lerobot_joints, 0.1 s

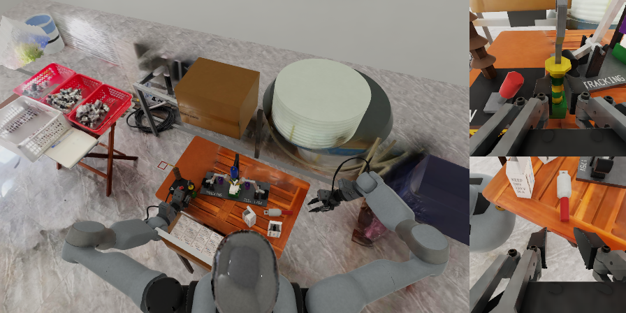R joints 32 23 -89 75 47 14 -69, 451 -307 123, -2 66 -75, 100 3 0, 35. L joints 158 28 -72 -96 -81 -35 -13, 567 272 72, 85 -40 -34, -42 -91 0, 16. Camera -110 4 1338, 57 3 -82, 3 -100 -2
{"right_j1.pos": 32.4, "right_j2.pos": 22.7, "right_j3.pos": -89.5, "right_j4.pos": 75.4, "right_j5.pos": 47.4, "right_j6.pos": 14.3, "right_j7.pos": -68.6, "right_grip.pos": 36, "left_j1.pos": 157.9, "left_j2.pos": 27.9, "left_j3.pos": -71.7, "left_j4.pos": -95.5, "left_j5.pos": -80.9, "left_j6.pos": -35.2, "left_j7.pos": -13.2, "left_grip.pos": 17}

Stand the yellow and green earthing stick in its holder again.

{"right_j1.pos": 32.4, "right_j2.pos": 22.7, "right_j3.pos": -89.5, "right_j4.pos": 75.4, "right_j5.pos": 47.4, "right_j6.pos": 14.3, "right_j7.pos": -68.6, "right_grip.pos": 37, "left_j1.pos": 157.8, "left_j2.pos": 27.8, "left_j3.pos": -71.7, "left_j4.pos": -95.7, "left_j5.pos": -80.9, "left_j6.pos": -35.1, "left_j7.pos": -13.2, "left_grip.pos": 31}
